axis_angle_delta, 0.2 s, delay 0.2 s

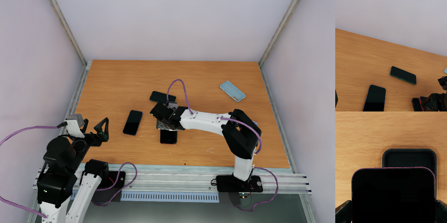R 270 21 78, 48 13 -87, 2 -99 -13, 71. L 139 280 307, 97 -19 -18, -12 -93 35, 92. Camera -197 4 928, 53 2 -85, 3 -100 0

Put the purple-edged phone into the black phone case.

right position: 3.5 -0.5 -1.1; rotation: 0.34 -0.87 -0.35 9.1; gripper: 6.0
left position: 0.0 0.0 0.0
